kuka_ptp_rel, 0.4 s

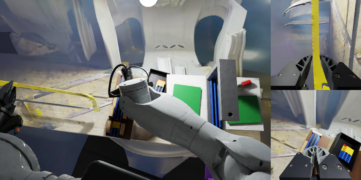R joints -52 -88 2 -69 81 31 -44, 352 148 61, 36 26 -90, 58 -82 0, 0. L joints 149 -30 -75 -86 19 8 58, 194 490 157, 93 19 -30, -30 -3 -95, 22. Camera 88 22 992, 27 10 -96, 35 -94 0

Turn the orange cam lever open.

R: PTP_REL {A1 0.45, A2 5.35, A3 -0.49, A4 -3.10, A5 -0.66, A6 -0.60, A7 2.53}
L: PTP_REL {A1 -0.02, A2 -0.02, A3 0.04, A4 0.02, A5 0.00, A6 -0.12, A7 0.09}
L: GRIP(0.0)
